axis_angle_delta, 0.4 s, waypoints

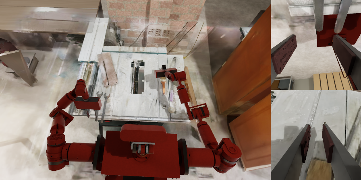R 718 -172 55, 72 10 -68, 19 -98 5, 18. L 280 336 65, -33 -7 -94, -2 -100 8, 55. Camera -89 27 1156, 48 1 -88, 4 -100 1

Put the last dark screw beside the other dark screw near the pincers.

right position: -9.3 2.2 0.2; rotation: -0.38 0.45 0.80 26.2; gripper: 1.7
left position: 2.8 8.9 2.0; rotation: 0.91 -0.30 0.27 5.1; gripper: 8.0
